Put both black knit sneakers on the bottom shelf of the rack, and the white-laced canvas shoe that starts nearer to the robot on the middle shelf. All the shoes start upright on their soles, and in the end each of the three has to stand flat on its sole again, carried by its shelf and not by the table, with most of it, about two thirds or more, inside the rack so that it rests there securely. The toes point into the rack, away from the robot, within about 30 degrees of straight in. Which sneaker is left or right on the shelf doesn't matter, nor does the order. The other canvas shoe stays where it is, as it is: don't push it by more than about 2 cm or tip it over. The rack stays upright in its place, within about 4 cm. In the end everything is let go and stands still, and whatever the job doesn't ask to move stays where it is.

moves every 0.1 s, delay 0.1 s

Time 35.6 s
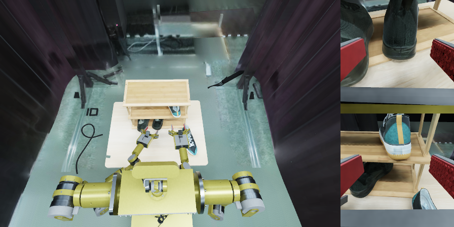C561 R518795395490533594599500511081e579805274 L471836404531548582594500465081e391805277

hold
hold
L501501503
L503502507
L506506514499500500500
L509507520
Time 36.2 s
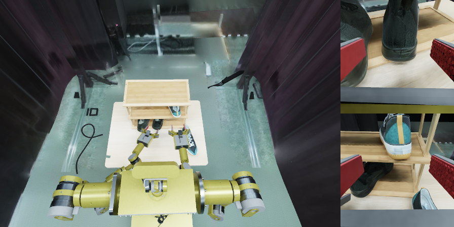C561 R518795395490533594599500511081e579805274 L472837406531549582593500465081e392805280

L511508526
L513510529
L511511528e506492531
L511508527e503491532
L509505522
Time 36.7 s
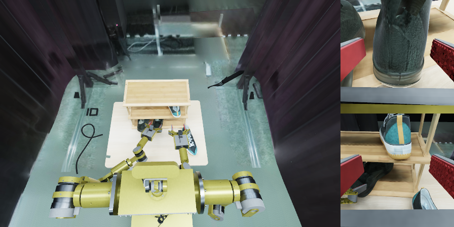C561 R518795395490533594599500511081e579805274 L477842420531549581594499465081e397802292

L506506515
L504502510
L502501506e495496512
L501500503500501500460e493497510
L501499501500501500460
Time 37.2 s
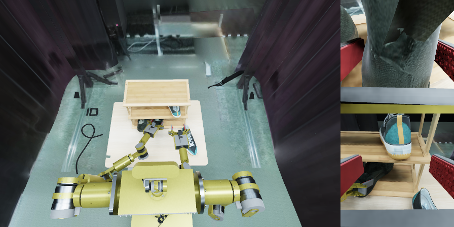C561 R518795395490533594599500511081e579805274 L481843426532549581593499465077e399799300

L500500500500500500460
L500500500500500500460
L500500500500500500460
L500500500500500500460
hold
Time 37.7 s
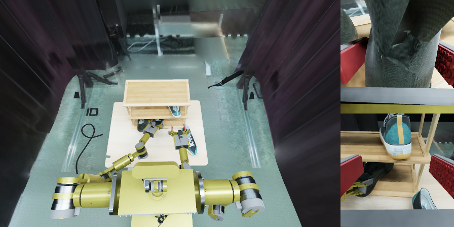C561 R518795395490533594599500511081e579805274 L481843427532549581593499464070e399799301

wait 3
L501499499500498500490
L502498499500497500490
L504497497500493500490
L505495496500489500490
L508498495500489500490e521494503
L507504495500490500490e517492509
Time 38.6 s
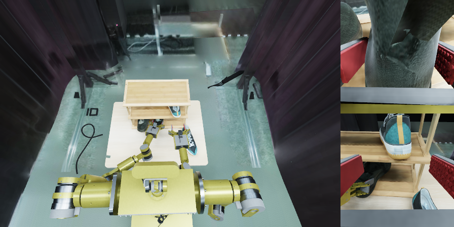C561 R518795395490533594599500511081e579805274 L481843425521549585597499477070e407798298

L506502497501493501490
L505501498501496500490
L502501499
Le499499505
Le498499505
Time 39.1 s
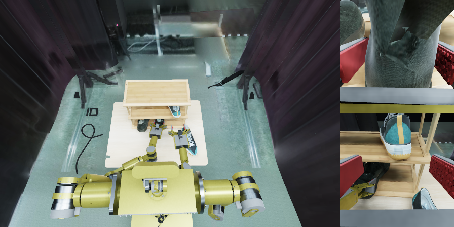C561 R518795395490533594599500511081e579805274 L483843425512548587599500486069e413796301

hold
hold
hold
L500500500500500500514
L500500500499500500514
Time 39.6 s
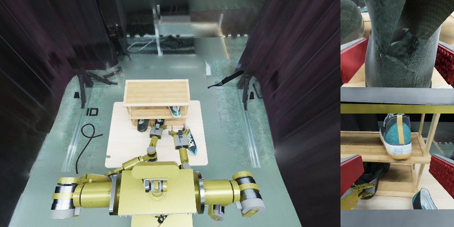C561 R518795395490533594599500511081e579805274 L483843424512548587599500486069e413796301

L500501500499500500514
L500500500500500500507
hold
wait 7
L500499496
L499498492
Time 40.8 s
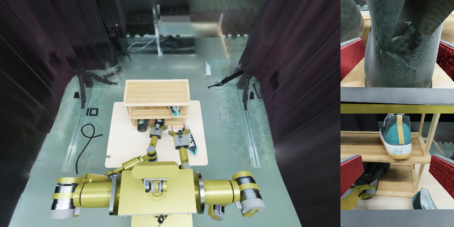C561 R518795395490533594599500511081e579805274 L484843424512549586599499486081e412796300

L497496483
L496495475
L495493467
L493491460
L494492459
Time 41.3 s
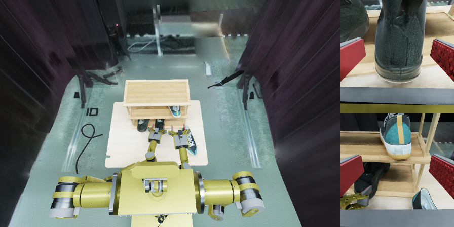C561 R518795395490533594599500511081e579805274 L482840412512549587599499487081e409800292

L495493462
L496494470
L496495475
L497497483e502502477
L498499489e505501478
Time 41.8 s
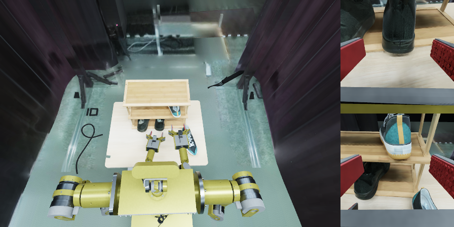C561 R518795395490533594599500511081e579805274 L479836396512549587599500486081e405804279

L499500494
hold
hold
hold
hold
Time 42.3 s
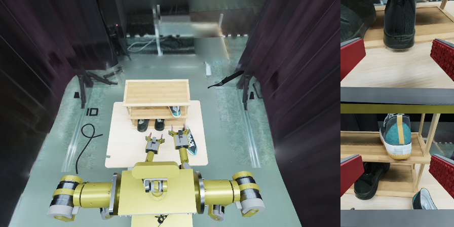C561 R518795395490533594599500511081e579805274 L478836393512549586599500487081e406804274

hold
hold
hold
hold
hold
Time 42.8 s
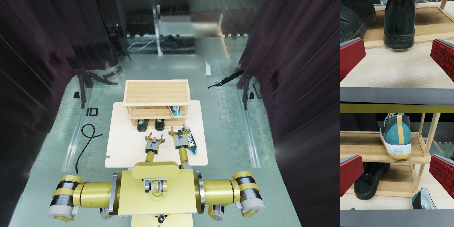C561 R518795395490533594599500511081e579805274 L478836393512549586599500486081e406804274

hold
hold
hold
hold
hold
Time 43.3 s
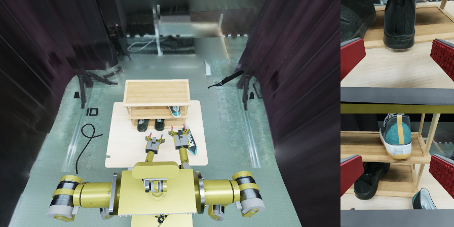C561 R518795395490533594599500511081e579805274 L478836393512549586599500486081e406804274

done
